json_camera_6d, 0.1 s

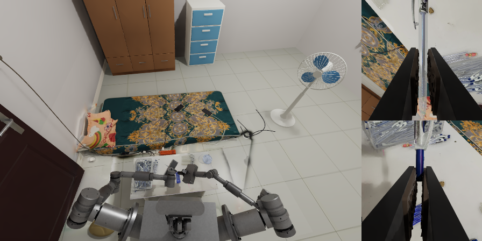R -12 455 1340, -76 17 63, 33 -74 59, 4. L -92 395 1302, -11 19 98, -52 83 -21, 7. Camera 1498, 1 -62 -79
{"right": {"position": [-0.012, 0.455, 1.340], "rotation": [-0.568, -0.650, -0.505, 0.326, -0.741, 0.587], "gripper": 0.004}, "left": {"position": [-0.092, 0.395, 1.302], "rotation": [0.846, 0.532, -0.011, -0.522, 0.825, -0.215], "gripper": 0.007}}

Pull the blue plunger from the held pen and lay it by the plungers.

{"right": {"position": [-0.011, 0.455, 1.340], "rotation": [-0.568, -0.651, -0.503, 0.327, -0.740, 0.588], "gripper": 0.000}, "left": {"position": [-0.101, 0.388, 1.298], "rotation": [0.850, 0.526, -0.001, -0.513, 0.828, -0.227], "gripper": 0.004}}
